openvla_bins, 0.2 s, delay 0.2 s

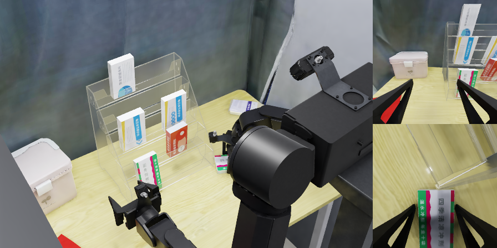R 136 123 1738, -35 73 59, -11 -65 75, 83. L -163 184 1433, -60 -54 60, 80 -41 43, 89. Camera 1270, 0 -74 -67

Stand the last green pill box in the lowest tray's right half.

128 128 128 128 127 129 187 128 128 128 128 128 128 231
